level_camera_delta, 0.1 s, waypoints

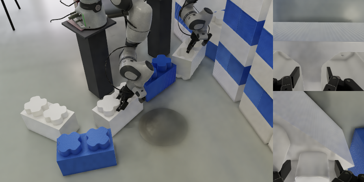R -172 1195 1133, -57 82 -4, 7 0 -100, 88. L 336 1189 1668, -24 96 15, -51 0 -86, 59. Camera 1367, -3 69 72, 100 5 0

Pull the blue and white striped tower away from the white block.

R502502501500501499499 L501501500499500499501
